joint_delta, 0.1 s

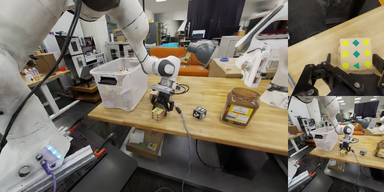R joints -15 47 -6 -99 0 122 -13, 496 -208 29, -42 6 -90, 13 99 0, 88. Camera -3 -472 476, 70 52 -49, 57 -82 -6

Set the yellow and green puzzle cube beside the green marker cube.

R501491499492497495497499
